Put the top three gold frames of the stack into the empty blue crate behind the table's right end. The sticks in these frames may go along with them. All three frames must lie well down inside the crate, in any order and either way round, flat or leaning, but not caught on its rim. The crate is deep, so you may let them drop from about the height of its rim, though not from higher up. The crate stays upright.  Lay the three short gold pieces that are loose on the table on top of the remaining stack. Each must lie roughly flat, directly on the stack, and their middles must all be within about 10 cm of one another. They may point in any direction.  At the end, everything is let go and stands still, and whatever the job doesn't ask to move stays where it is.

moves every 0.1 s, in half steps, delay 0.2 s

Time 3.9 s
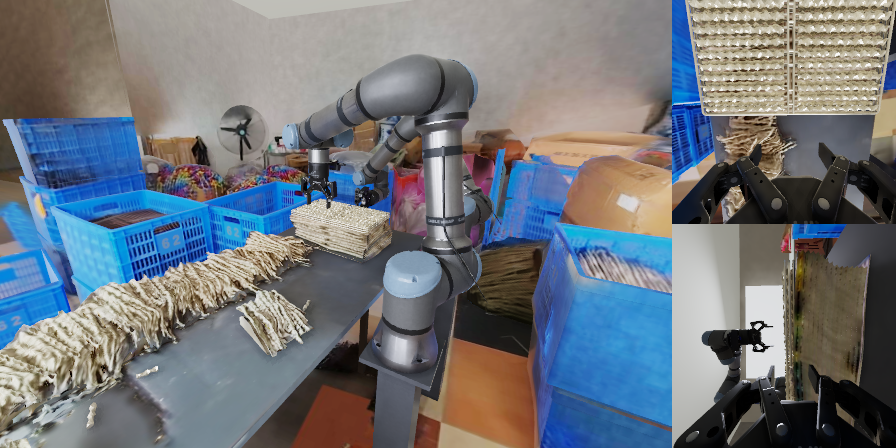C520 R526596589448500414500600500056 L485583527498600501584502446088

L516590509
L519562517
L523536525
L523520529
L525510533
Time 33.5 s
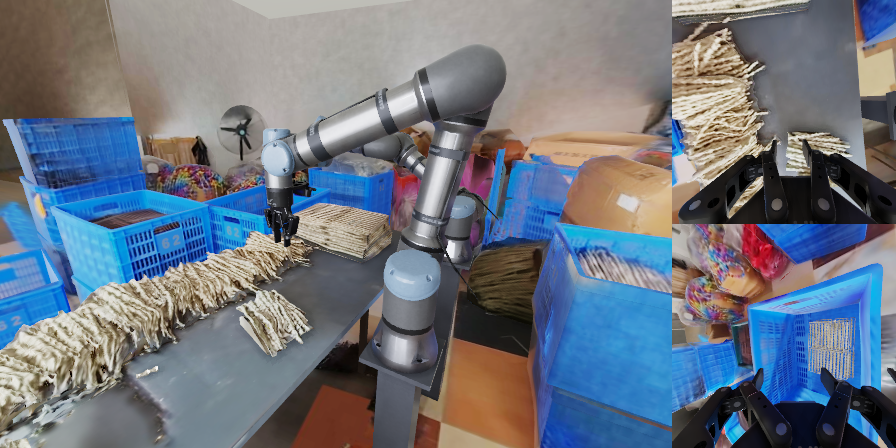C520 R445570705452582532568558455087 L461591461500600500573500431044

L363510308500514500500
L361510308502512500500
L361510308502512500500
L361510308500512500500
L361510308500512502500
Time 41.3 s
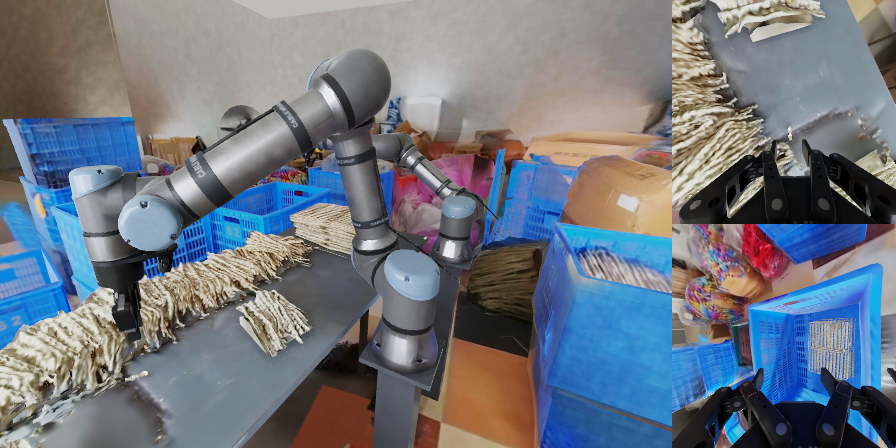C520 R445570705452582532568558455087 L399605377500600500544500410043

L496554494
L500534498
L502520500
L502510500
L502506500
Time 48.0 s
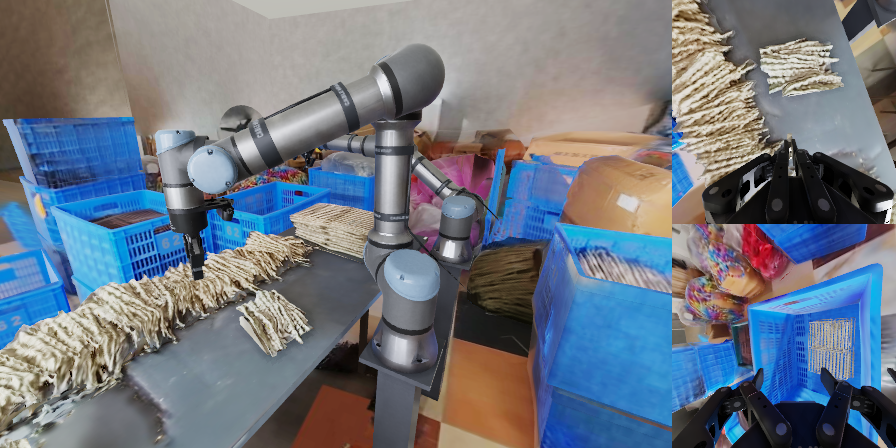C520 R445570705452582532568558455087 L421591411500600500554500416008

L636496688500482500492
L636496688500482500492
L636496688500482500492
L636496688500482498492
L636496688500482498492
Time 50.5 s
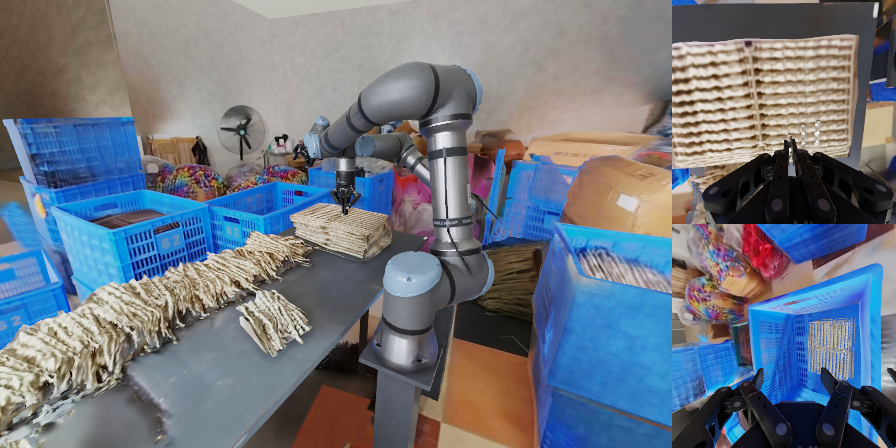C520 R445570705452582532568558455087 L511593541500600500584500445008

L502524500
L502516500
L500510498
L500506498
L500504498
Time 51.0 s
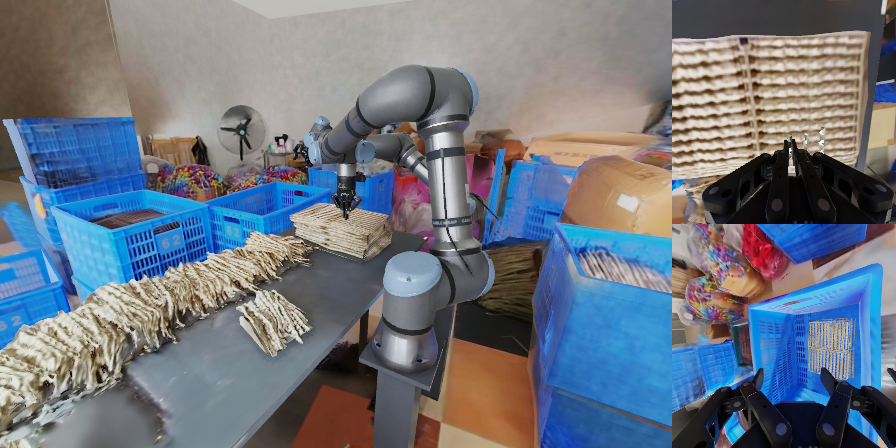C520 R445570705452582532568558455087 L512598542500600500584500445008

hold
hold
hold
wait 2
L500498500500500500517
L500498500500500500517
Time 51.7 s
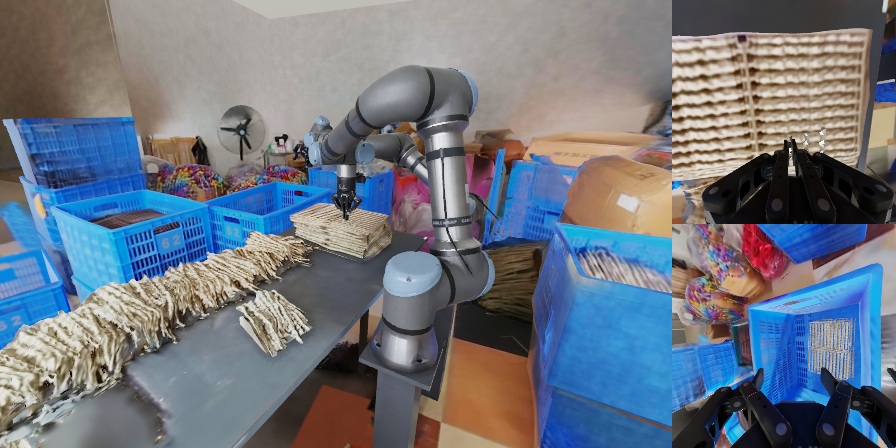C520 R445570705452582532568558455087 L512598542500600500584500445008

L500486500500500500517
L500476502500500500517
L496442498502500500509
L494412492
L481388471
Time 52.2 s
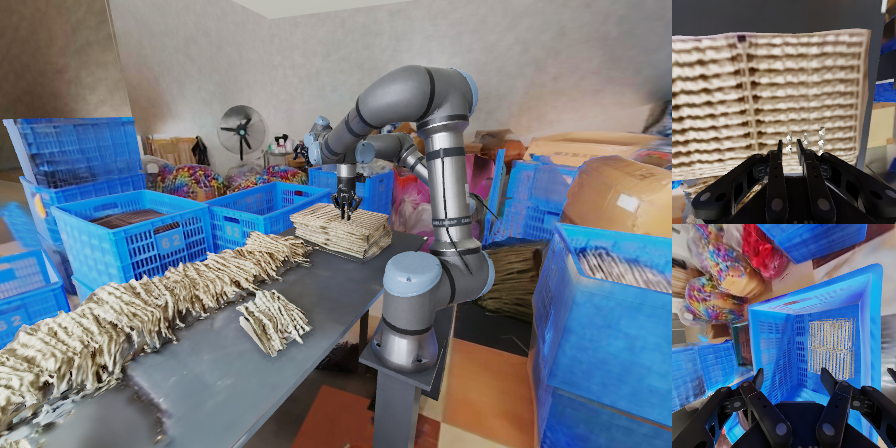C520 R445570705452582532568558455087 L512598542500600499584499445025

L468374451
L461382440500500500540
L457394436500500500540
L464420446500500500540
L470440455500500500540
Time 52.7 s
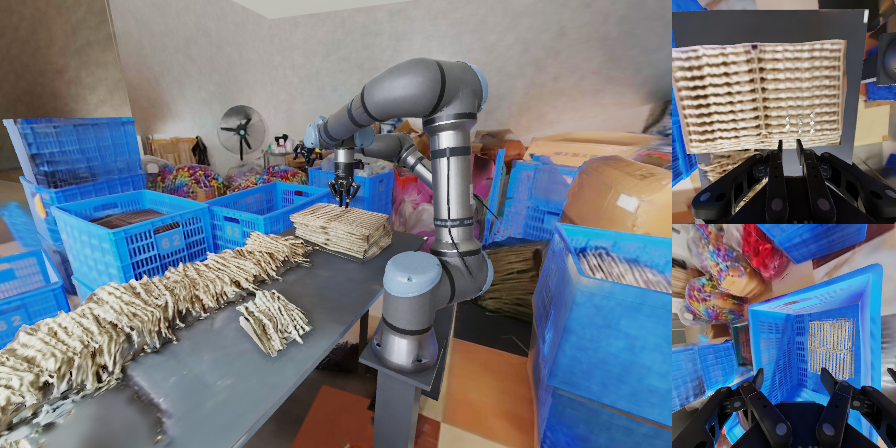C520 R445570705452582532568558455087 L509582537500600500584500445025

L481462471500500500540
L489476482500500500536
L494486490500500500523
L496492496502500500523
L498494498502500500513
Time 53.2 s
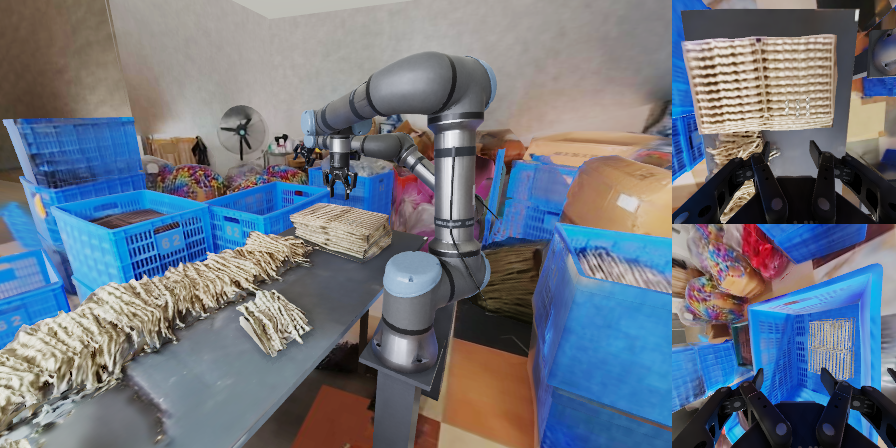C520 R445570705452582532568558455087 L505574531500600499584499445070

L498496500
hold
hold
hold
hold
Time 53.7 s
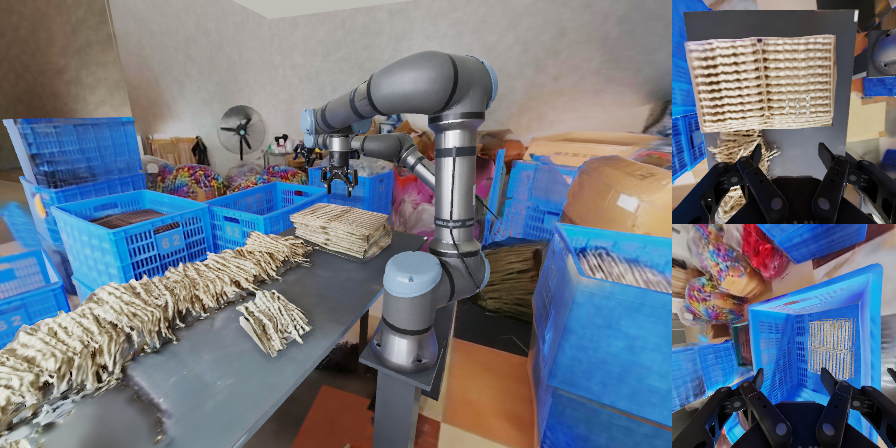C520 R445570705452582532568558455087 L504573530500600500584500445087

hold
hold
hold
hold
hold
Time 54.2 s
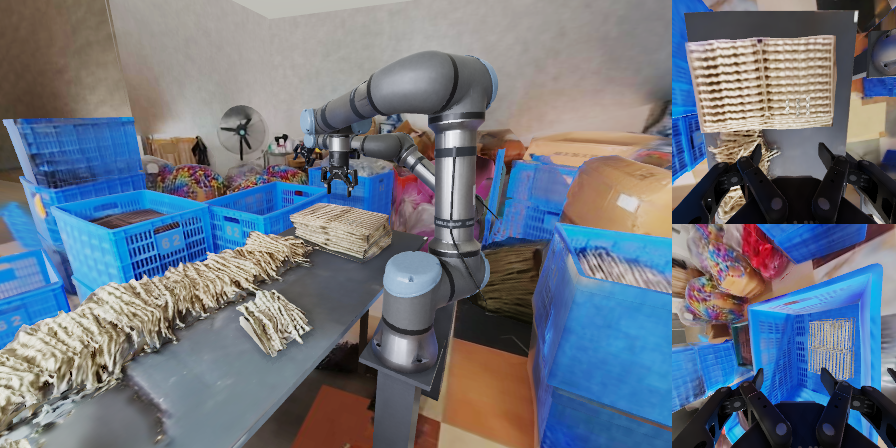C520 R445570705452582532568558455087 L504573530501600500584500445087

hold
hold
hold
hold
hold
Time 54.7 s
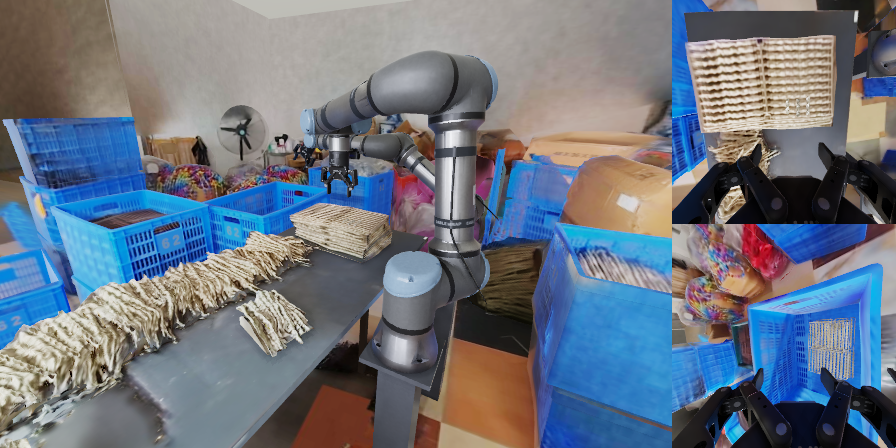C520 R445570705452582532568558455087 L504573530501600500584500445087

done
